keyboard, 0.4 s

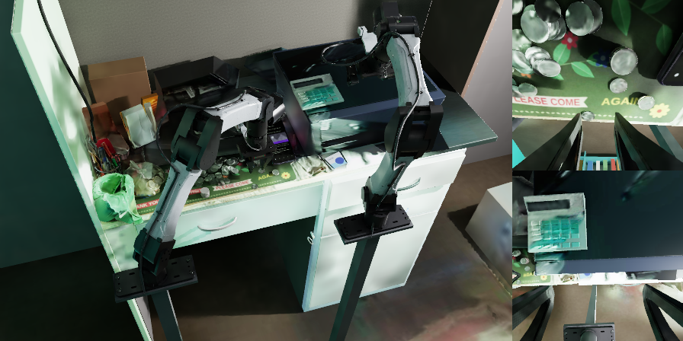R 304 800 1068, -11 89 44, 97 0 25, 98. L -1 1053 968, -2 100 -5, 94 4 34, 36. Camera 1102, 0 74 67, 100 0 0

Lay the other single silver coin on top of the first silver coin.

L> a6 f23 s25
